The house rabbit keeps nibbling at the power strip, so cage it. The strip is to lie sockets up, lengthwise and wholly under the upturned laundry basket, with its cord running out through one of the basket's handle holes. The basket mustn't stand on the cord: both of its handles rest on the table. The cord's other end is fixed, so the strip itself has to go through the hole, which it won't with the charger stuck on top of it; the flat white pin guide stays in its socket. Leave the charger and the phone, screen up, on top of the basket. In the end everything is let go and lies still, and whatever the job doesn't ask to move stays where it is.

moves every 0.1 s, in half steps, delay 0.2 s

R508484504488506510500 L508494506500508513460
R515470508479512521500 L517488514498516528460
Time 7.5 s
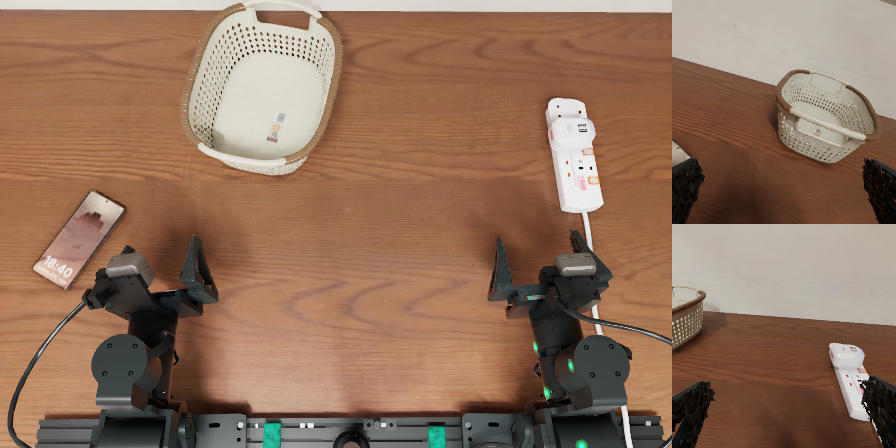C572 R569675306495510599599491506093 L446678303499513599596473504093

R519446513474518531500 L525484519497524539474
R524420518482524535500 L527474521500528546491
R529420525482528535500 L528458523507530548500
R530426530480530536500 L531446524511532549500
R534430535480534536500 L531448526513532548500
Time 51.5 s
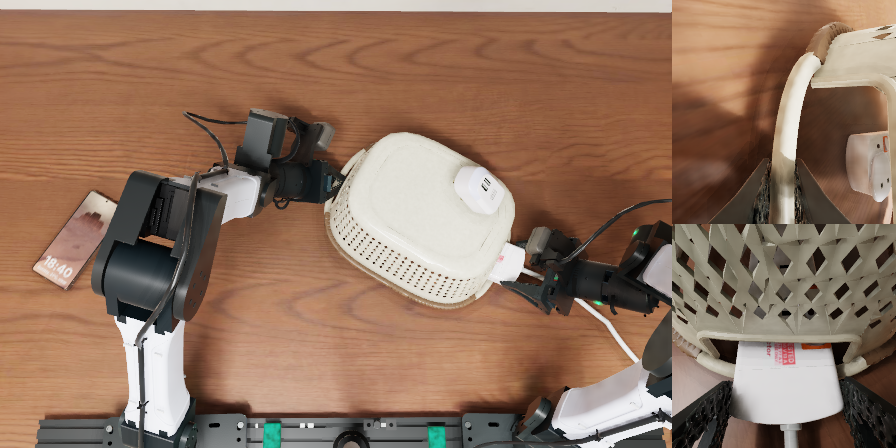C572 R570715307429559537545498589079 L507719342577560520563431465012

R506510494496498493500
R506510494496498493500
R519512488497502497500
R530512482498506501500
R535512478497508505500
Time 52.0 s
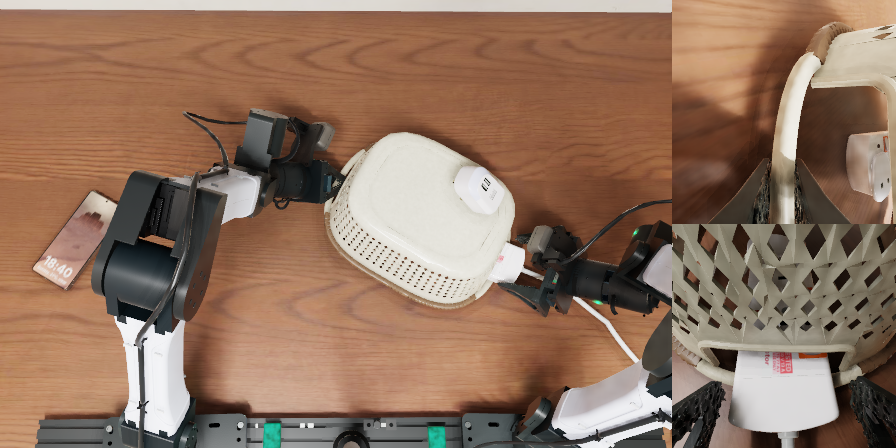C572 R570714307428559537545497589079 L507719342577560520563431465012

R533514479498508507500
R527510485500506508500
R522506495502504506500
R521502500504502505500
R521500502504504505500
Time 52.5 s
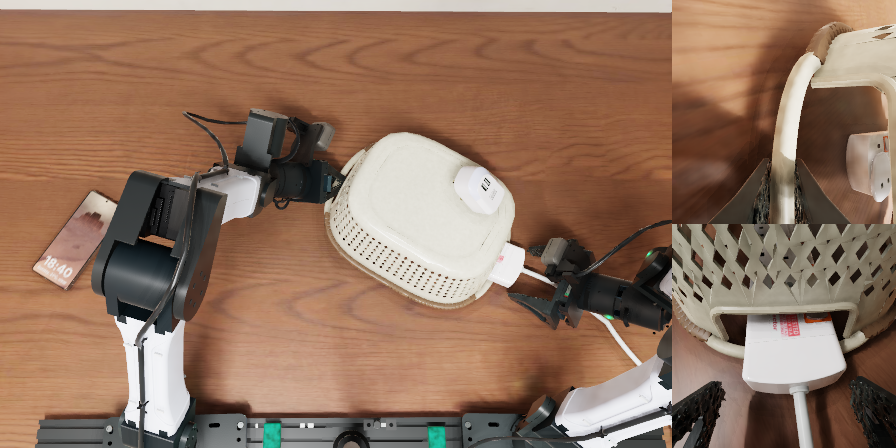C572 R575716302428557540549501587079 L507719342577561520563431465012

R523502499504506505500
R523502499502506506500
R523500499502506508500
R518500503502504506500
R514500504
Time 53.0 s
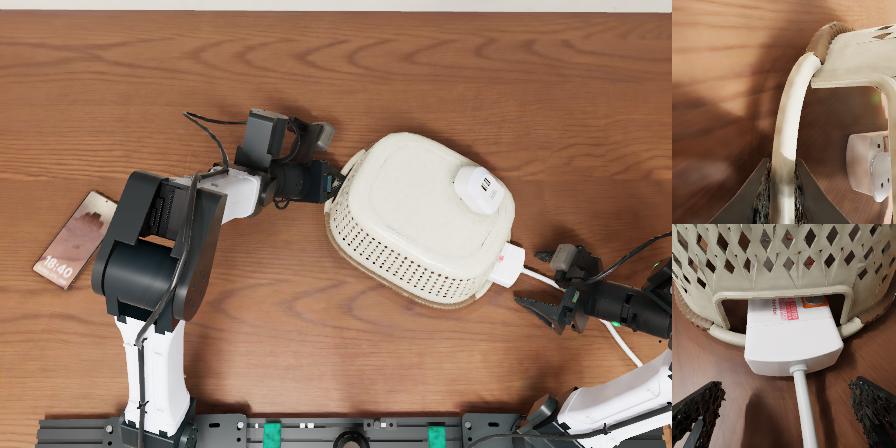C572 R577716301428555542551501586079 L507719342577561520563431465012

R510500505
R510500505
R510500505
R510500505
R508500504
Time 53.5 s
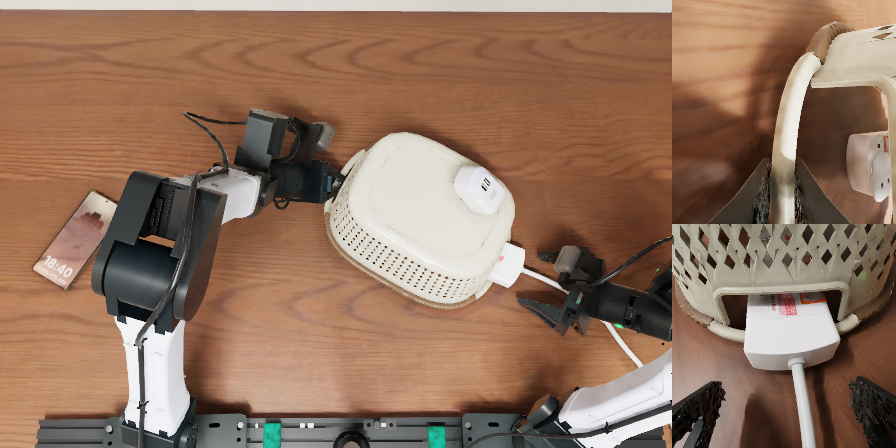C572 R578716301427554543551500586079 L507719342577561520563431465012

hold
hold
hold
hold
hold
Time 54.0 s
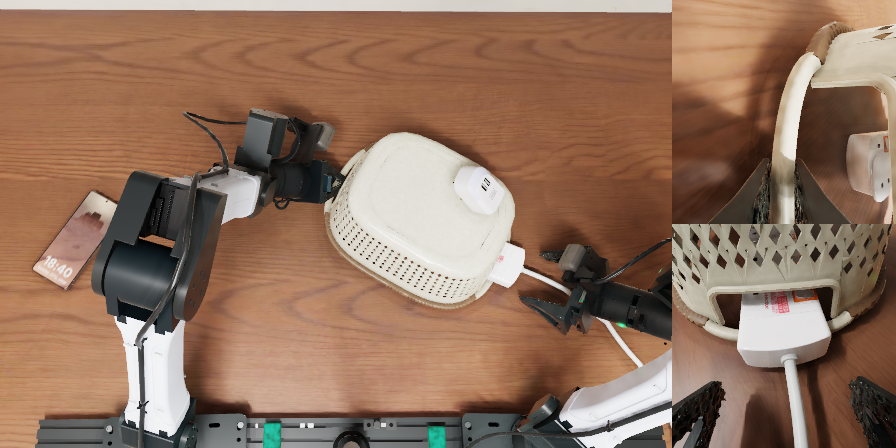C572 R579716301427553543552501585079 L507719342577561520563431465012

R499502503501502502460
R497502503503502503460
R495502506504502505477
R495502506504504505494
R488502508 L504500499
R482502510503502503500 L507500496
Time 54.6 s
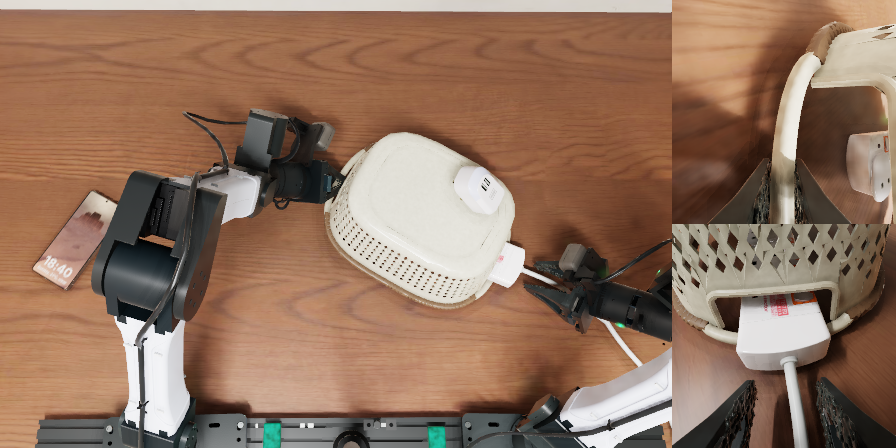C572 R579716302426551545553502585034 L507719342577561520563431465012

R476500503500502506500 L514500491
R472500496499500509500 L521500487
R473500494499500509500 L528500483
R473502494498500507500 L535498477
R473502494498500507500 L536498474
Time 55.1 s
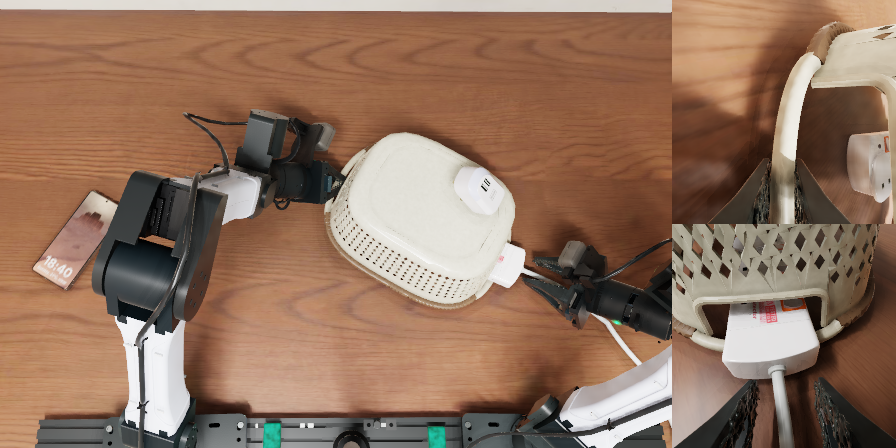C572 R578716304427548548554499584034 L509720341576561521564432465012

R472502492498500507500 L538496473
R472500492499498509500 L539492471
R470500493499498509500 L539490471
R471502494500498506500 L540488468
R471502494500498506500 L540490467
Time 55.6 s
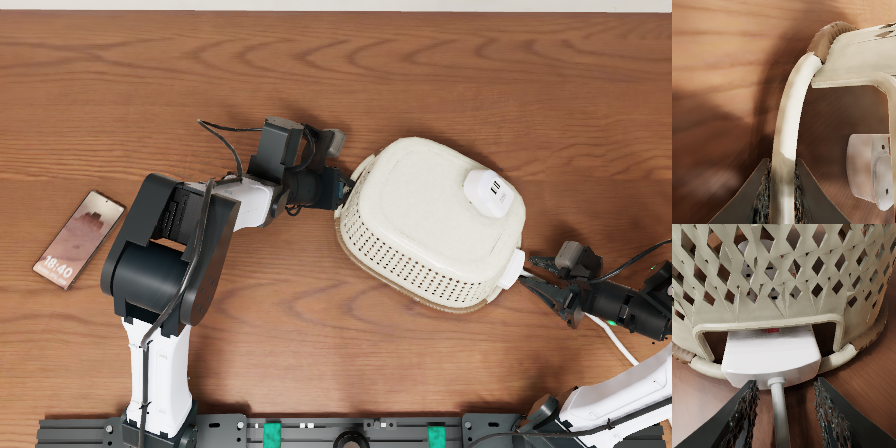C572 R577716304426546549555499584034 L512721340575562523565433464012

R473506494499500509500 L537490465495502497490
R475508495499500511500 L533490466495502497490
R475512493497500509500 L532490467494502495490
R475516493496498508500 L535490466494502495490
R476514491495496504500 L535490466492502496490
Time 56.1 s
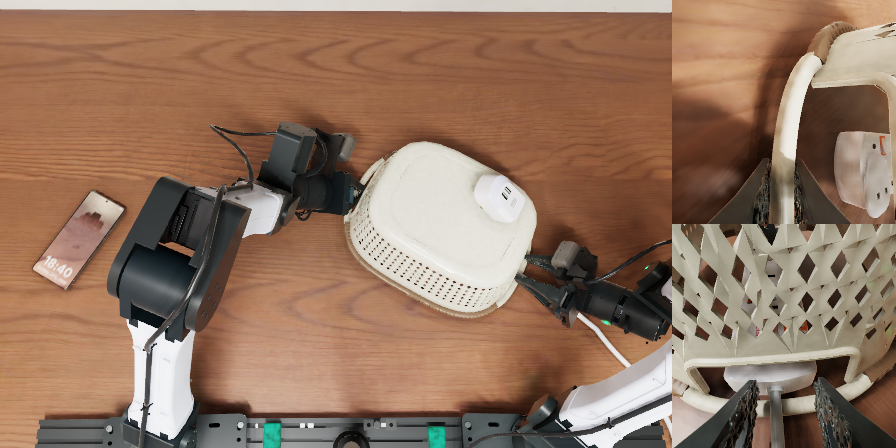C572 R575716305425542551555498583034 L516721338575562524566434464012

R477514486492496502500 L532490467492504496490
R479514486492496502500 L530490468492504494490
R481512485492496502500 L524488469492504494490
R495510477492502502500 L524490469492504494490
R511506469494508500500 L524490469492504494490
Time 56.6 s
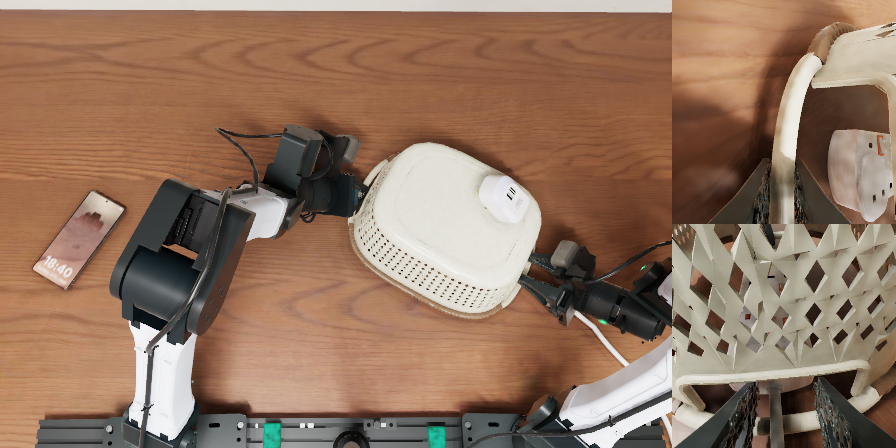C572 R574717306424541551555499583034 L517721337574563524567435464012

R523500466492512496500 L519490475494504494490
R533496465493516492500 L514490483494504494490
R533488466492514488500 L507490489496504493490
R532482469493510485500 L504490492496504493490
R527484473494508487500 L506490492496504493490
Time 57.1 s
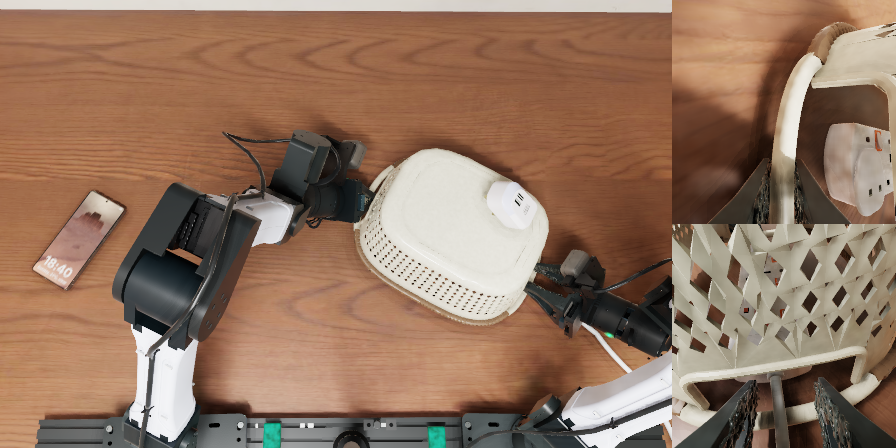C572 R580715301430544557564503577034 L519721335574563523567434465012

R516494478494504489500 L506490494496504495490
R513496481494502489500 L505490494498504494490
R511494482495500491500 L505490496498502494490
R512490484494502489500 L504490499
R514492485496500489500 L503490503
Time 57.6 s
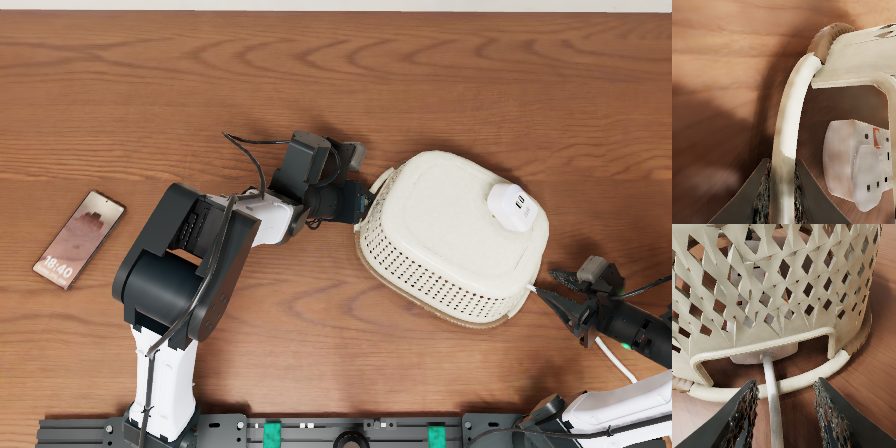C572 R584713298434547558568503574034 L520721333575562521565433466012

R517490486496502489500 L502490506
R517492486494502489500 L502490506
R515492489496500489500 L500492508
R512494492497500490500 L500492508
R511498494498498492500 L500492508
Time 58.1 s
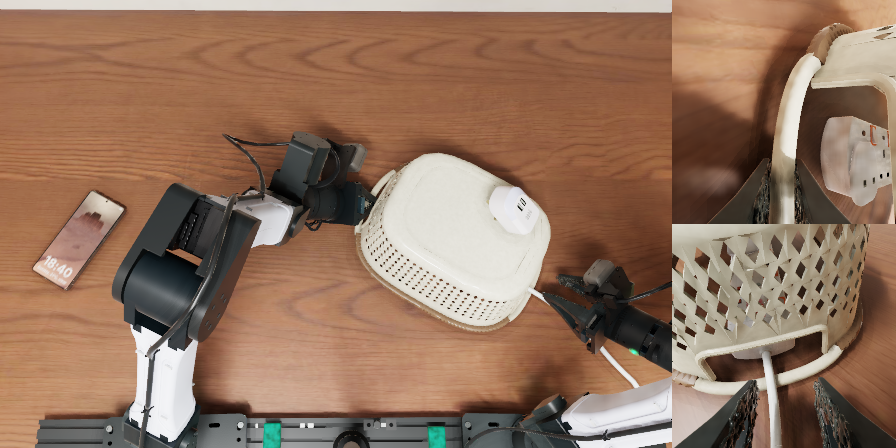C572 R585712296436550558569503572034 L520720333576562520565431466012

R510498497500498492500 L500492508
R510498499500498492500 L500492508
R510498499500500492500 L500494508
R510498499500500492500 L500494508
R506498500 L500494506
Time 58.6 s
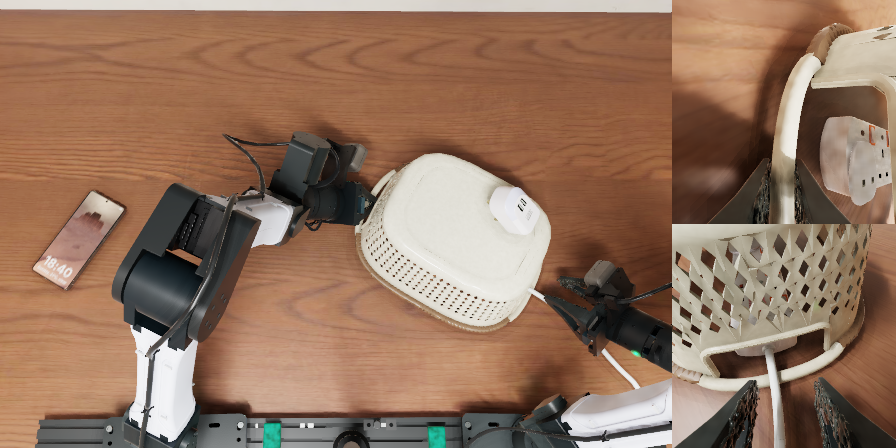C572 R586712296437552558569503573034 L520720333576562520564431466012

R504500501 L500494506
L500496506
L500498506
L499498504
L499498504
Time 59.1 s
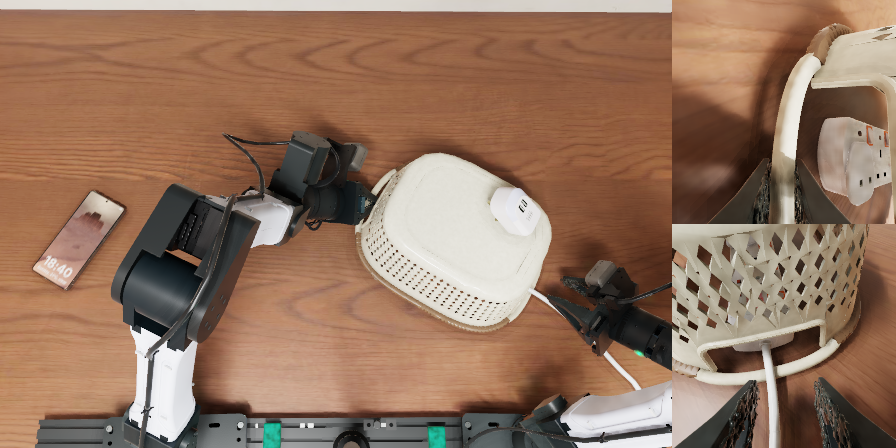C572 R586711295438553557569501573034 L520720333576561520564431465012

L499498504
L499498504
L497500505
L499500504
L499500504
L499500504
L499500504
L495498506501500502514
L494496508501500502511
L483496514501500502508
L469506516
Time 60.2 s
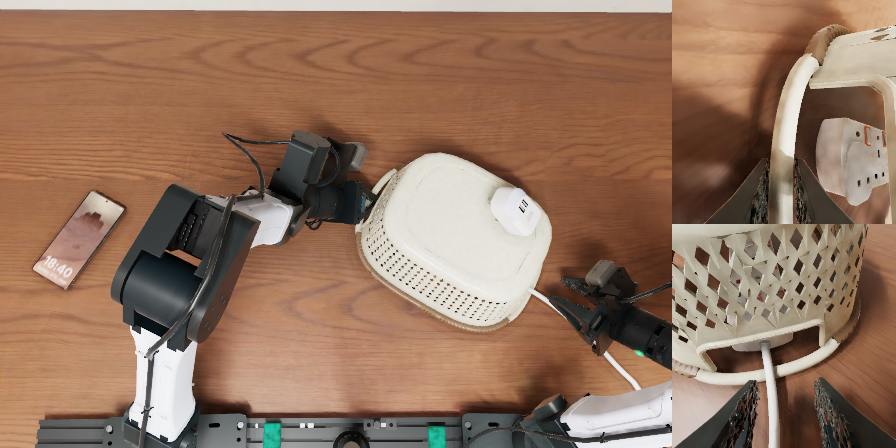C572 R586711296438554558569501573034 L521718333578560520563431464023

L457510518498498507500
L447504525500498506500
L449480524502498506500
L455460523504500507500
L458454519502500508500
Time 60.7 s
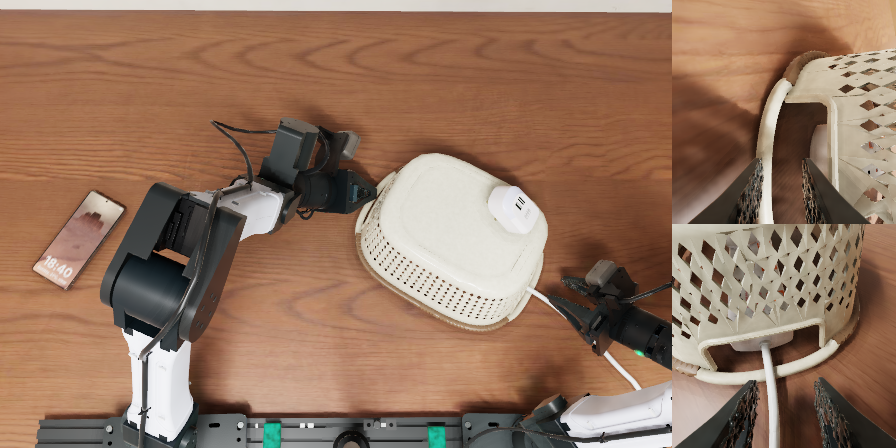C572 R586711296438554558569501573034 L516713337579559519561429466022

L460454519503500510500
L467484515503498510500
L473510508503498510500
L477532501497498511500
L477540501495496512500
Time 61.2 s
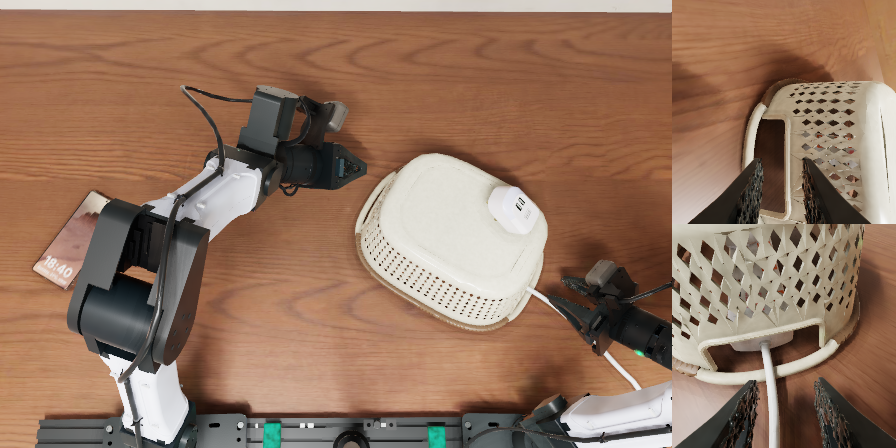C572 R586711296438554558569501573034 L513699340580557520560429462022

L478540503495496512500
L478538503495496512500
L482538502495496512500
L487534504497496509500
L490530503496496508500
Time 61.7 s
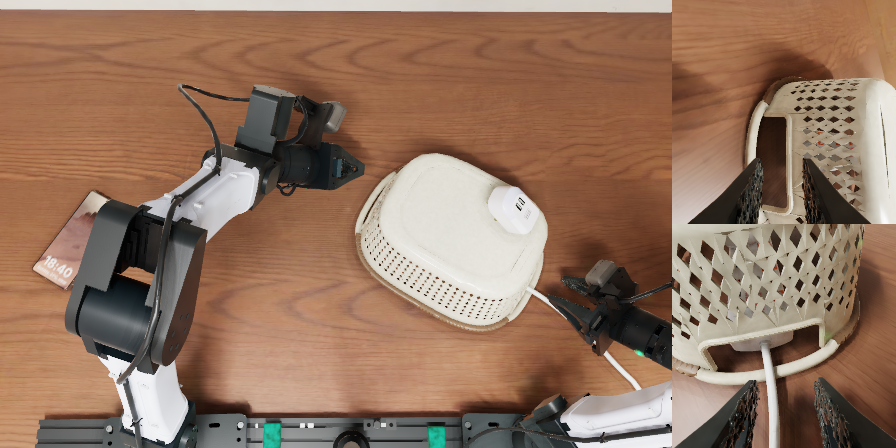C572 R586711296438554558569501573034 L511701340579558520561430462022

L494526500495496506500
L495518497
L497510497
L499508496
L501508496
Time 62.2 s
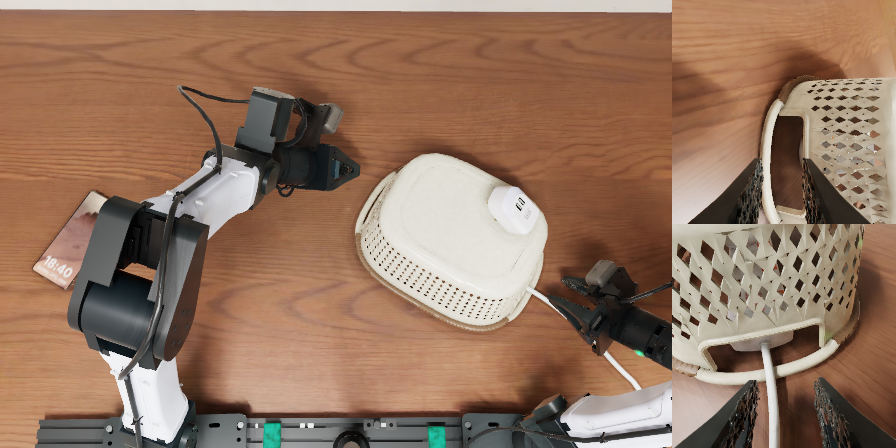C572 R586711296438554558569501573034 L510703341577561521564432464022

L501506496
L501504496
L501502496
L501502496
L501502496
L501502496
hold
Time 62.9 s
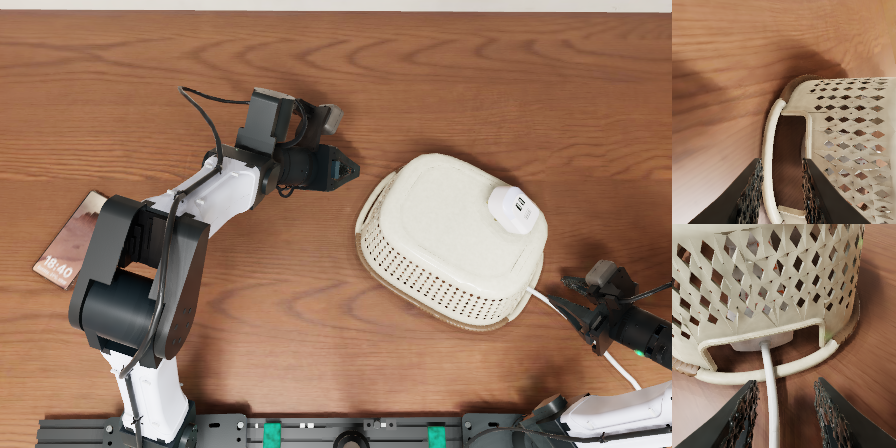C572 R586711296438554558569501573034 L510704341576561521564432464022

hold
L496500501
L480498508505500503500
L454500521509498508500
L422500531514496512500
L395498539521496519500
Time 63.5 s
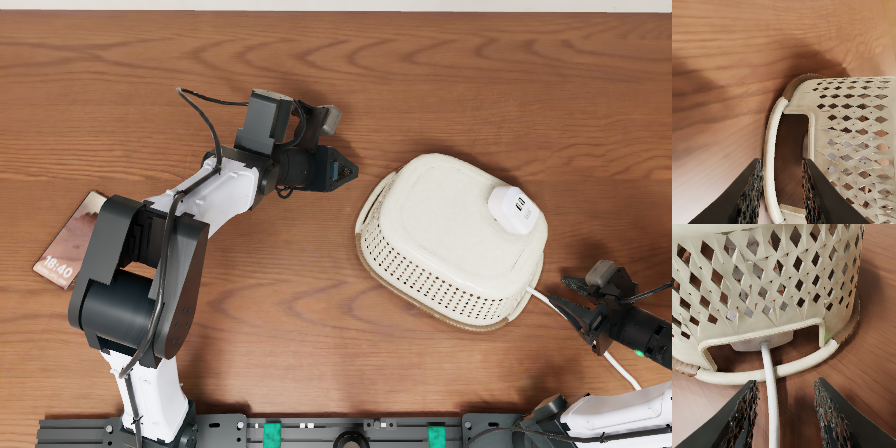C572 R586711296438554558569501573034 L507705341576562522565432465022

L373492542527498525500
L356486541530500530500
L341474541536502535500
L327462537541504537500
L319452530542508541500
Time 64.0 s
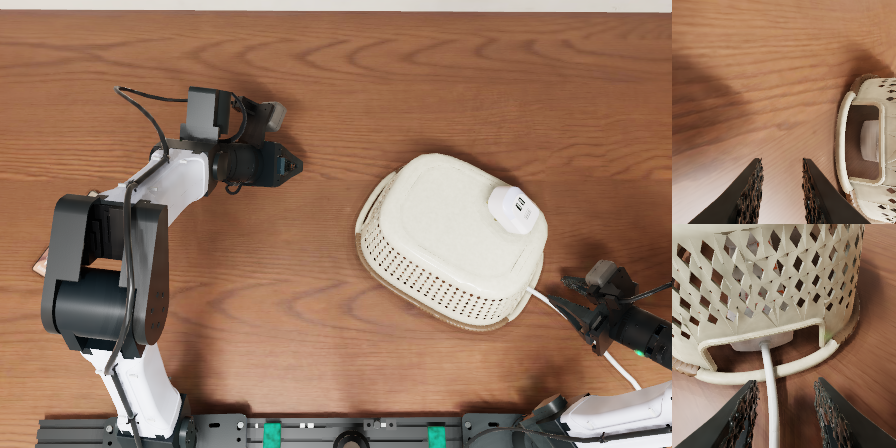C572 R586711296438554558569501573034 L476711346563572530578446468022

L313446519541510544500
L315446504538514547500
L318446488532516549500
L326444473528520548500
L336444464525522547500
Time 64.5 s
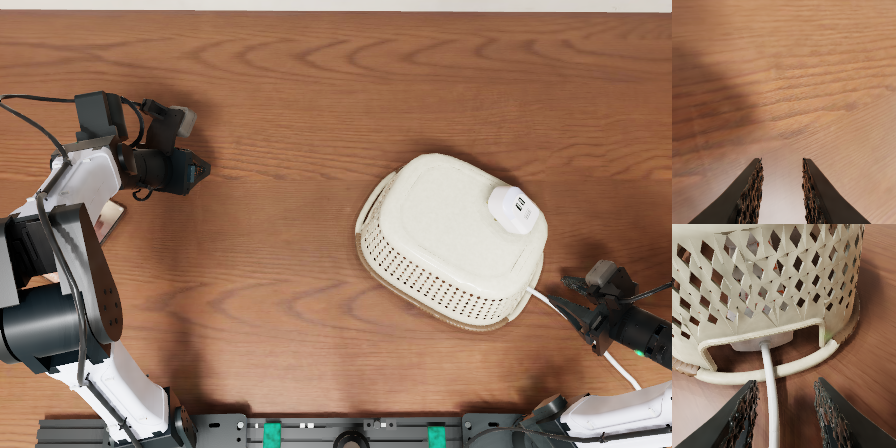C572 R586711296438554558569501573034 L442709343547580537587465466022

L350444457522522543500
L365446452519522540500
L384448451516522537500
L400448454515522535500
L418450461514520531500
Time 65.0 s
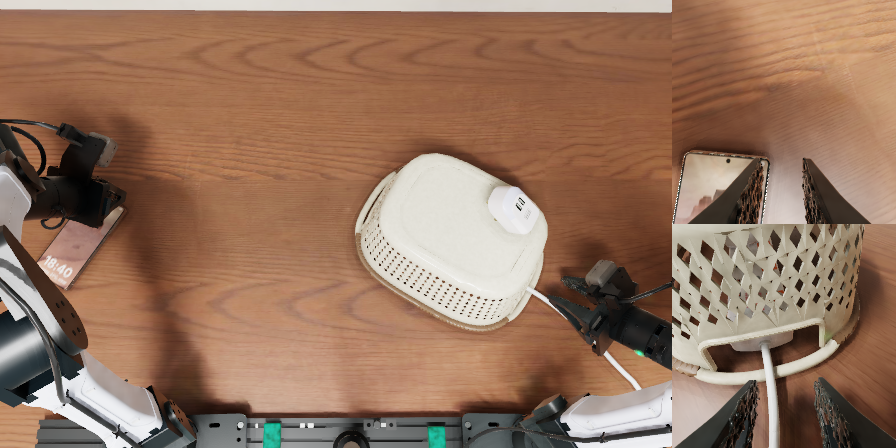C572 R586711296438554558569501573034 L413707330533587538590483460022

L437452474512518526500
L456454487510516520500
L473458502511512515500
L482460510512510513500
L487460512512506511500
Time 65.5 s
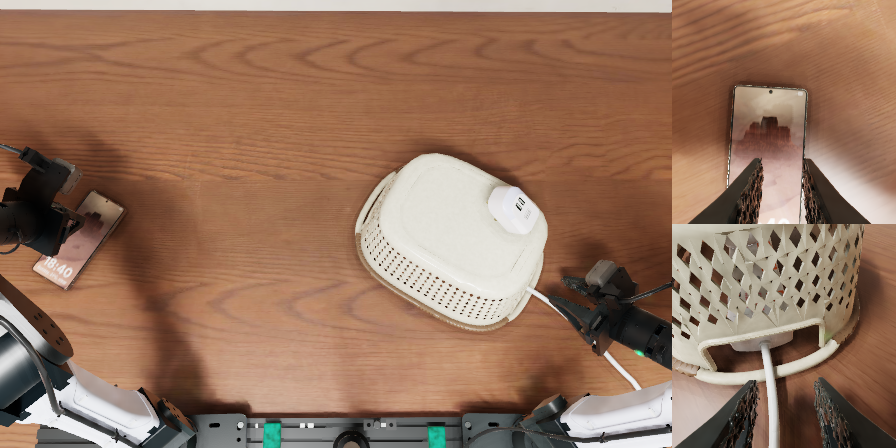C572 R586711296438553558569501573034 L402705321528589536588492454022

L487460511509504510500
L488462510509504510500
L487462512509502510500
L488466510509502508500
L492480507506500505500
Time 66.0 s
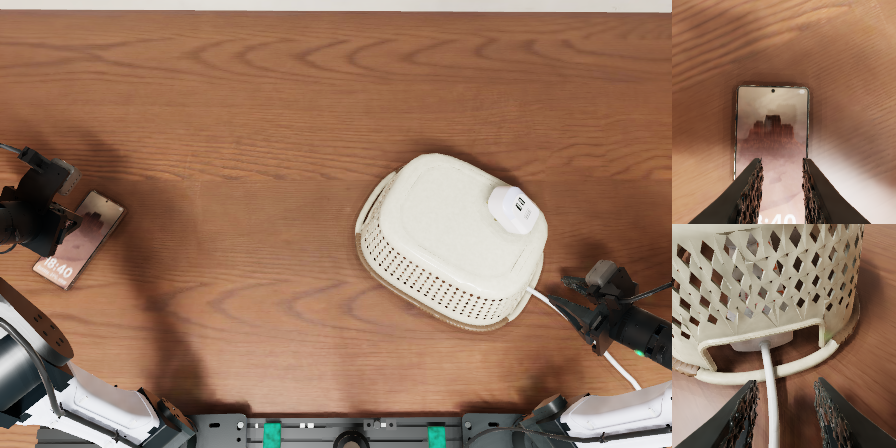C572 R586711296438553558569501573034 L401702323525589539587496451022

L496494501
hold
hold
L498528494500502500540
L492558488500502500540
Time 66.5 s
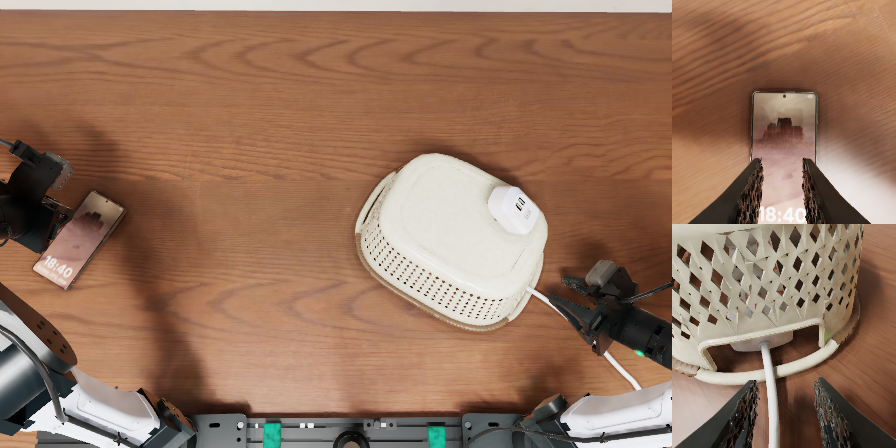C572 R586711296438553558569501573034 L401700323524588540587499451022

L496582480497502497540
L507596470491502492532
L514594472490502488520
L516572476491502490505
L515564481493502490500
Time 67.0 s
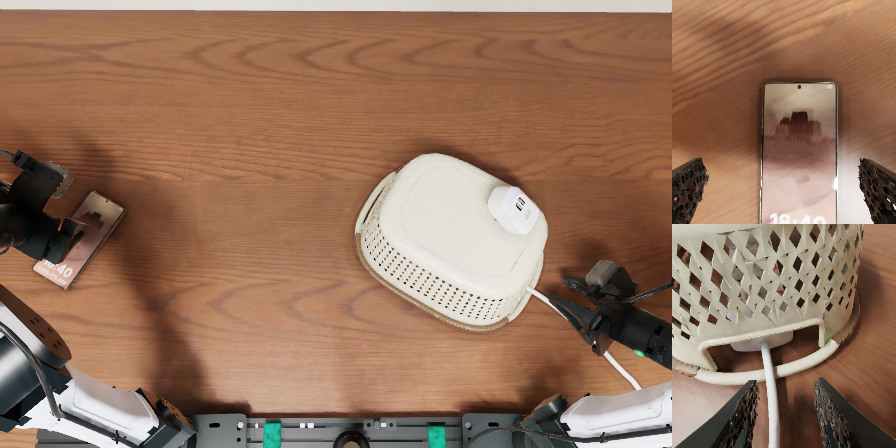C572 R586711296438553558569501573034 L397708322521588543587503451092

L516560484493500492500
L520564483493500490500
L521562481490500488500
L522558483490500488500
L520556483493500490500
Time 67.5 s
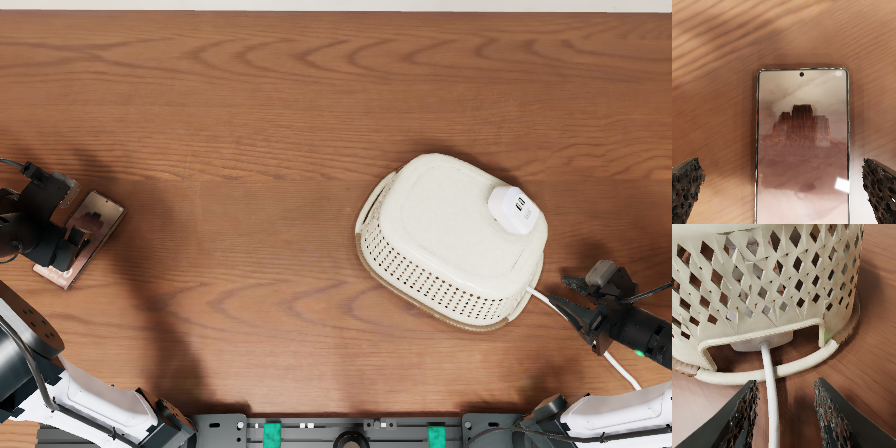C572 R586711296438553558569501573034 L397714322521588542587503450092

L520554483493500490500
L521556481493500490500
L521550481493500490500
L523544480492500488500
L522538483493500490500
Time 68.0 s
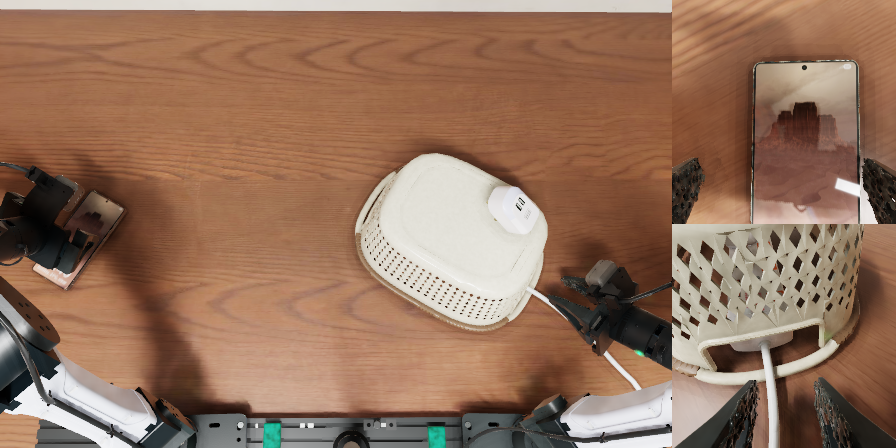C572 R586711296438553558569501573034 L397717322521588543587504450092

L522538483493500490500
L522538483493500490500
L522538483493500490500
L519530486493500492500
L511514494496500495500
L504504501
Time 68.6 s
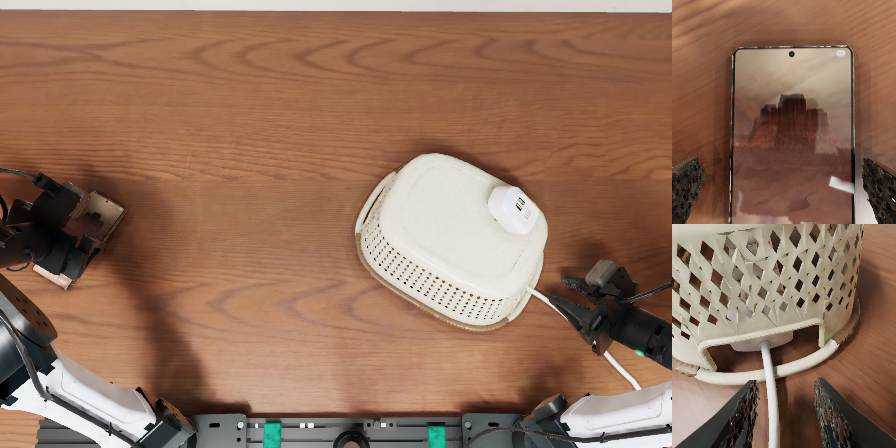C572 R586711296438553558569501573034 L399721320524589539587499450092

L504502501
L503500501
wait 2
L503500501500500500460
L503500501500500500460
L503500501500500500460
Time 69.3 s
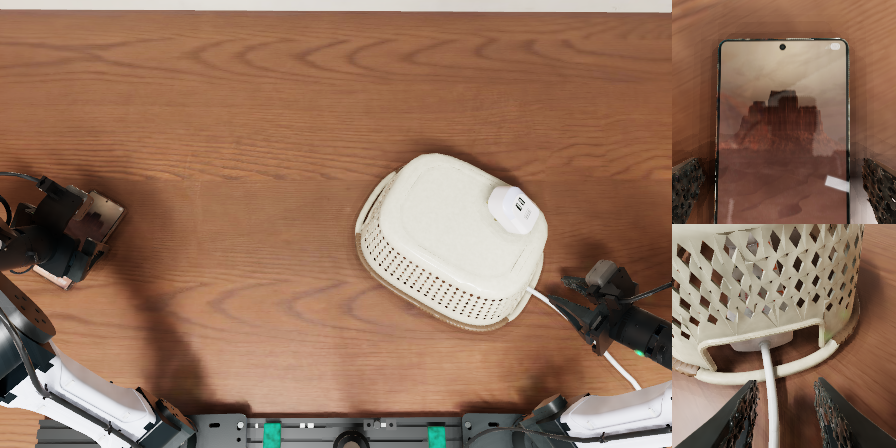C572 R586711296438553558569501573034 L399722320524589539587498450074

L500500500500500500460
L500500500500500500460
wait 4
L500460500
L500420500
L513390502503506501490
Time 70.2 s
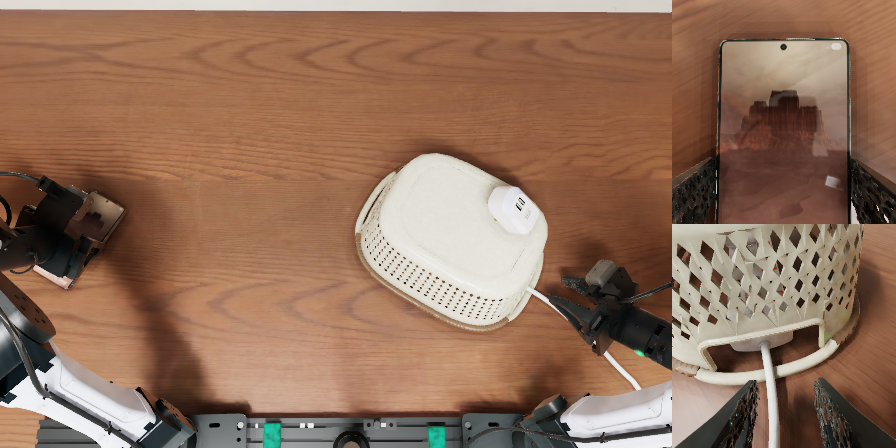C572 R586711296438553558569501573034 L401721318527589537587494450074

L511368522512512513490
L526378530517520515490
L550402526517526515490
L541434518514522512490
L550446512513524508490
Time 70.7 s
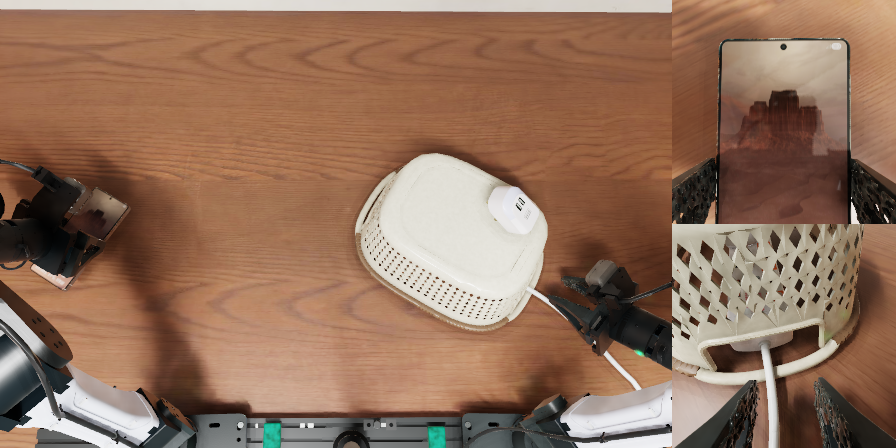C572 R586711296438553558569501573034 L408707317531589534583492445074

L563454501508526506490
L559460500508524504490
L561458502510526505490
L569456499510526505490
L560460498508522504490
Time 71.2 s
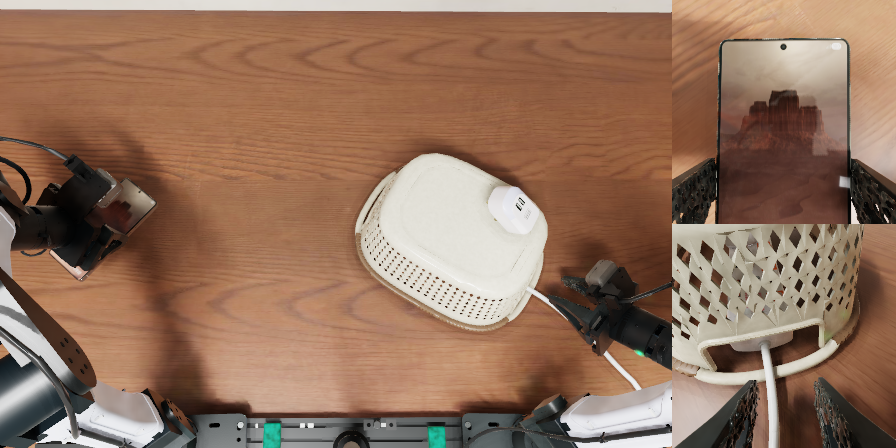C572 R586711296438553558569501573034 L418702318533589531575495434074

L563458499509524503490
L568458497508526504490
L560462498508522504490
L562460497509524503490
L568460496509524503490
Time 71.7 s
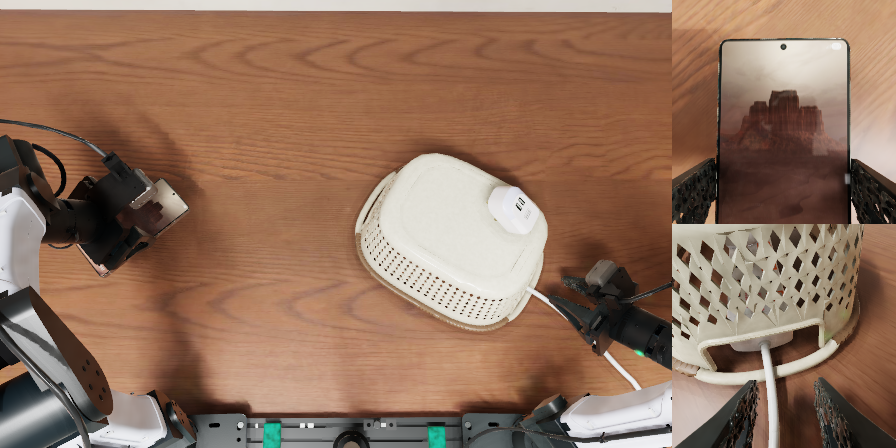C572 R586711296438553558569501573034 L432698317538589526564495423074

L559464494507522502490
L561462495507522502490
L568462496507524502490
L556462499509520501490
L559456500511520503490
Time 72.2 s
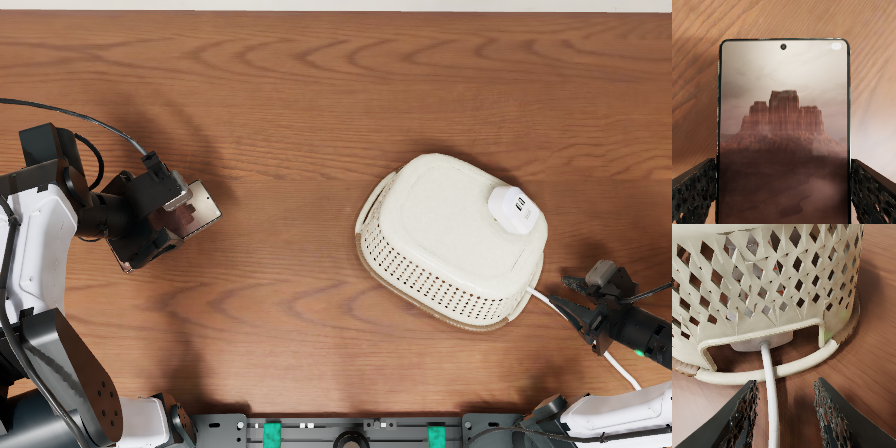C572 R586711296438553558569501573034 L446695315542589518550494414074

L567454500511522501490
L557456501509518501490
L558452503511518501490
L564446509513520502490
L554446512515518502490
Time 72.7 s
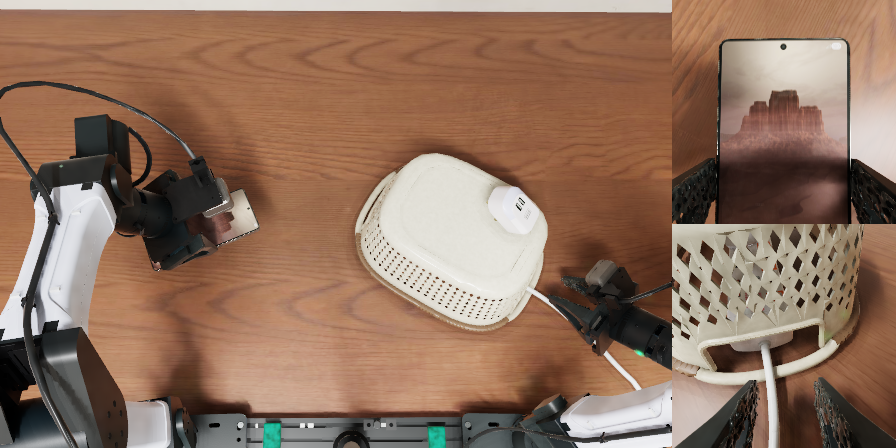C572 R586711296438553558569501573034 L458693313545589510537492407074

L559444513515518502490
L566444509513520502490
L555448510513518502490
L558450511513518500490
L564452509511520501490
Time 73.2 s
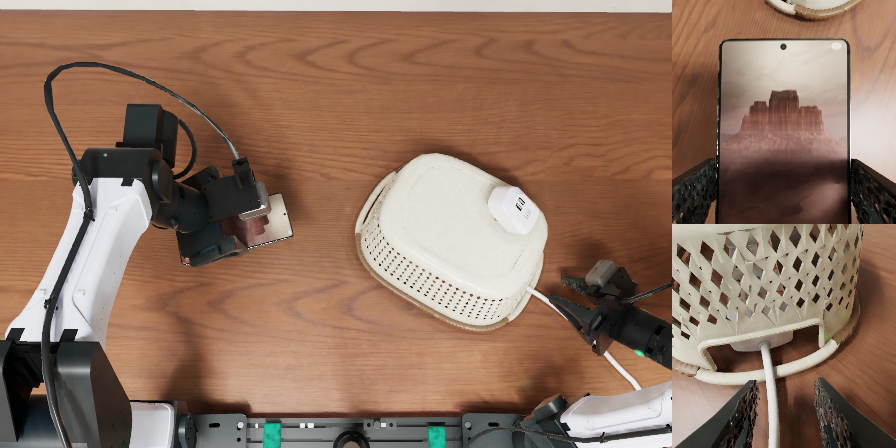C572 R586711296438553558569501573034 L471689312546589505523494403074

L555458510511516501490
L559464509509518501490
L566466509507520502490
L557466509508518500490
L559466509508518500490
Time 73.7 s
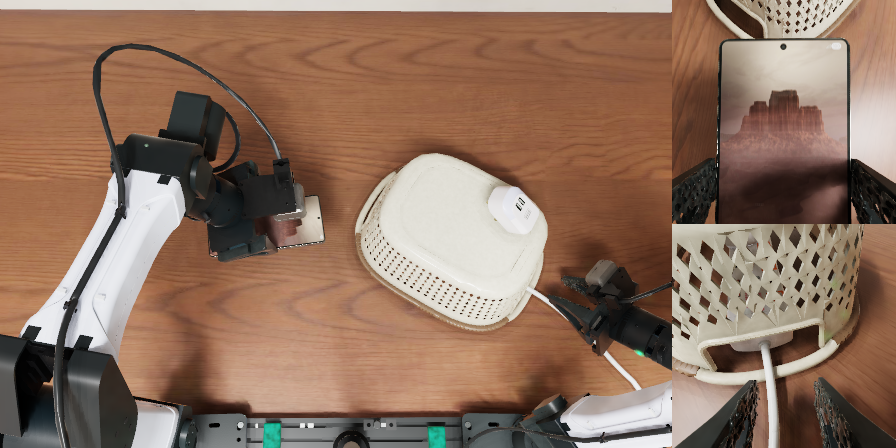C572 R586711296438553558569501573034 L484685311547588499508495400074

L568466508508520500490
L559468509508518500490
L563470507508518500490
L571470505508522500490
L561472506508518500490
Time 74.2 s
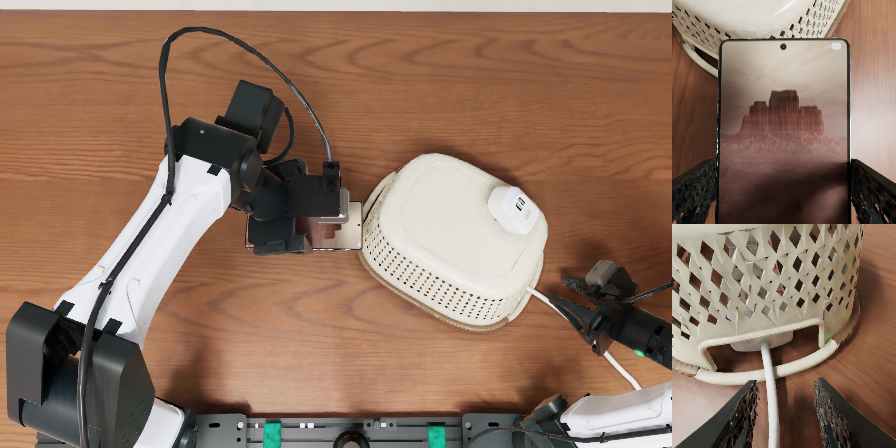C572 R586711296438553558569501573034 L494684311546588494496495400074

L564474505508520500490
L571476505508522498490
L561476506508518498490
L564476505508520498490
L573474504508524498490
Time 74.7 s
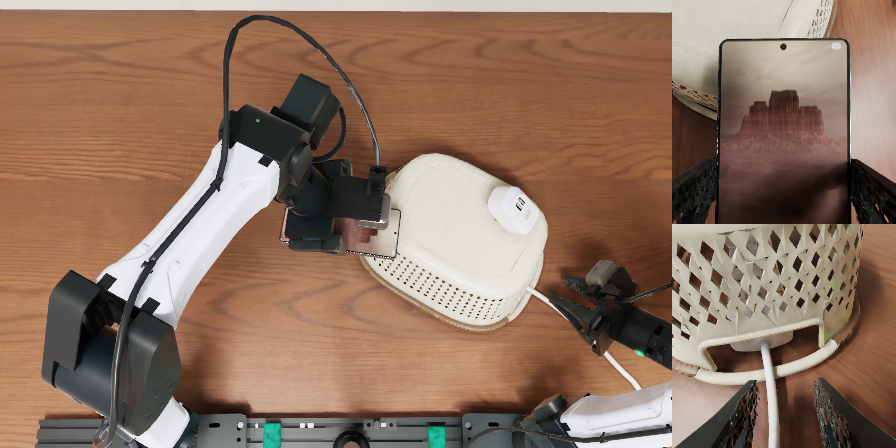C572 R586711296438553558569501573034 L509684310544589486481494402074

L564474505510522497490
L568476502509524495490
L574476502509526495490
L564476505511522494490
L569478499509524495490
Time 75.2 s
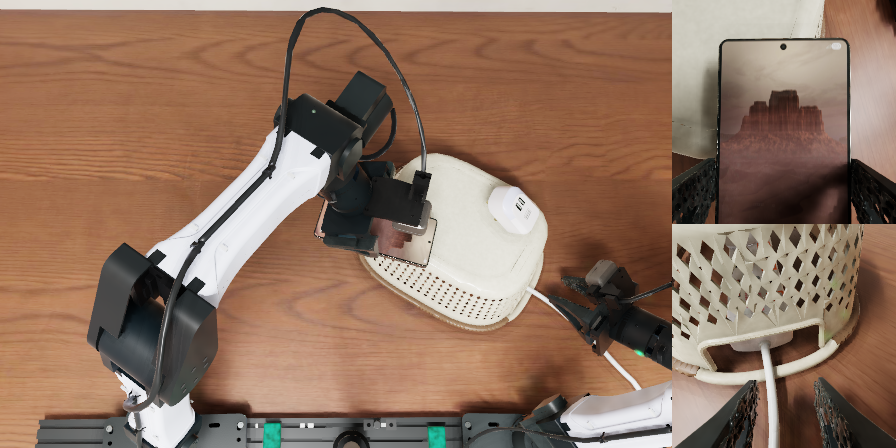C572 R586711296438553558569501573034 L522684309542589480467494406074

L573474500509528495490
L566474504510524493490
L563486501508524493490
L558488503506522494490
L562490504508522493490
